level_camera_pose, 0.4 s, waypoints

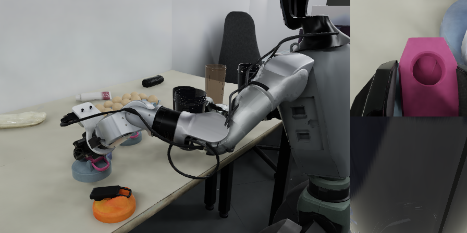R 35 360 751, -64 6 -76, -76 -3 64, 69. L -211 334 611, -60 60 53, 66 0 75, 34. Camera 411, 0 37 93, 100 0 0
R509590438436506424424497564069 L447584403440560553566500575034

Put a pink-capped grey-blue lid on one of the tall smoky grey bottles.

R515585459417504445445490583027 L467571422471553579594503533000
